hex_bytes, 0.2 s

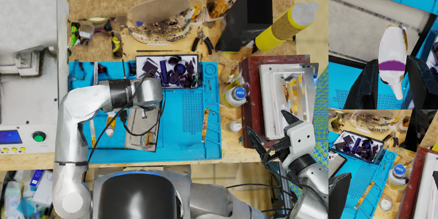R 277 632 21, -34 57 75, 92 3 39, 82. L 14 845 83, 0 100 -3, -15 3 99, 25. Camera 901, 8 99 7, 100 -8 0

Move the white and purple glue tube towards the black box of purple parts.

80080080080080080000080E85A7FF7F78119EBC93
